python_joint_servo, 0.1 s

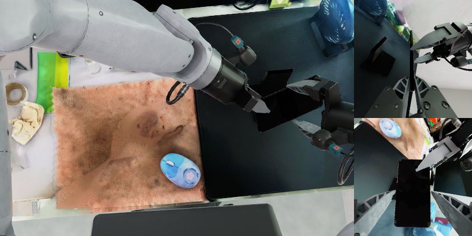R joints 47 -38 -120 -127 0 -5 -37, 271 -237 140, 51 54 -67, 66 25 71, 81. L joints 173 88 -127 -87 -133 10 -32, 262 -174 139, -35 -74 -58, -67 -24 70, 8. Camera 85 5 859, 23 -1 -97, -6 -100 0
right.servo_j([0.821, -0.661, -2.097, -2.211, 0.006, -0.081, -0.653])
right.gripper.move(0.081)
left.servo_j([3.014, 1.535, -2.224, -1.523, -2.323, 0.178, -0.552])
left.gripper.move(0.008)

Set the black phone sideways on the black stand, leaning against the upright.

right.servo_j([0.826, -0.666, -2.100, -2.215, 0.007, -0.086, -0.654])
right.gripper.move(0.083)
left.gripper.move(0.000)
